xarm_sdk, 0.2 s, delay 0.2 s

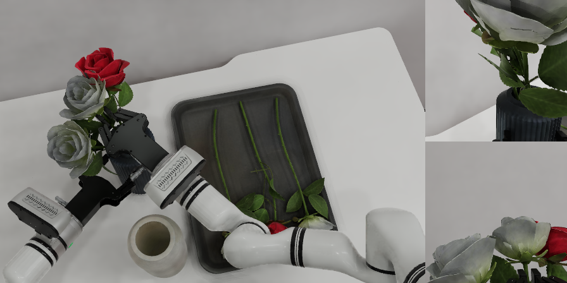R 483 138 285, 81 58 3, 58 -81 6, 11. L 430 149 157, 68 -65 -34, -69 -72 0, 60. Camera 97 39 1039, 37 -9 -93, -23 -97 0
right.set_servo_cartesian([483.4, 137.5, 285.4, 63.9, -86.3, 151.5])
right.set_gripper_position(157)
left.set_servo_cartesian([430.5, 149.3, 156.8, 180.0, -70.0, -44.0])
left.set_gripper_position(850)

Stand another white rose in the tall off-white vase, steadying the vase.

right.set_servo_cartesian([483.1, 136.4, 284.9, 64.7, -86.1, 150.7])
right.set_gripper_position(538)
left.set_servo_cartesian([430.4, 149.2, 157.0, 180.1, -70.0, -44.1])
